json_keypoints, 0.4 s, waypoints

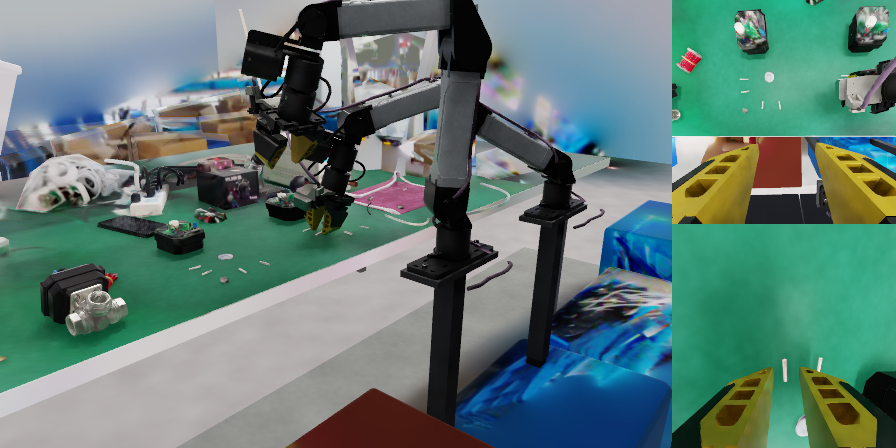R 327 248 16, 16 27 -95, 97 14 20, 25. L 233 434 209, 36 -1 -93, 1 -100 2, 57. Camera -520 1098 407, 65 -69 -30, -73 -68 0
{"right": {"points": [308.1, 215.6, 129.9, 305.5, 244.4, 11.3, 349.0, 250.7, 20.3]}, "left": {"points": [189.8, 435.0, 321.2, 233.7, 395.0, 210.0, 232.6, 472.3, 208.6]}}

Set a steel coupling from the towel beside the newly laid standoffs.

{"right": {"points": [300.1, 176.9, 176.7, 295.4, 207.1, 58.5, 338.7, 213.8, 66.9]}, "left": {"points": [190.0, 435.1, 321.1, 233.7, 395.2, 209.9, 232.6, 472.0, 208.4]}}
